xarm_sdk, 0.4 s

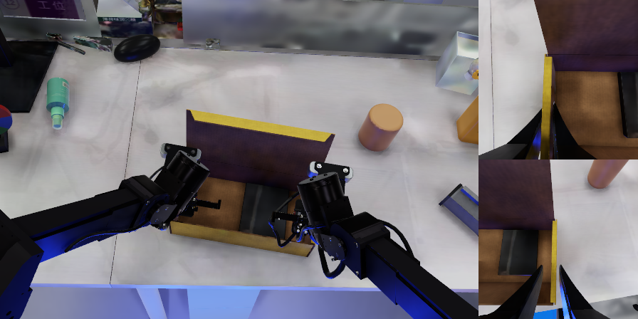R 347 -181 87, 55 -4 -84, -8 -100 -1, 24. L 391 81 36, 53 -4 -84, -9 -100 0, 8. Camera -4 -1 857, 51 -3 -86, 6 -100 7
right.set_servo_cartesian([347.5, -180.6, 86.7, -179.5, -33.2, -4.6])
right.set_gripper_position(235)
left.set_servo_cartesian([391.2, 80.9, 36.2, -179.7, -32.4, -5.3])
left.set_gripper_position(80)

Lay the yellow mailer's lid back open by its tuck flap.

right.set_servo_cartesian([305.5, -176.4, 111.1, -183.3, -33.0, 0.1])
right.set_gripper_position(236)
left.set_servo_cartesian([389.9, 81.4, 34.3, -180.1, -32.0, -4.8])
left.set_gripper_position(0)
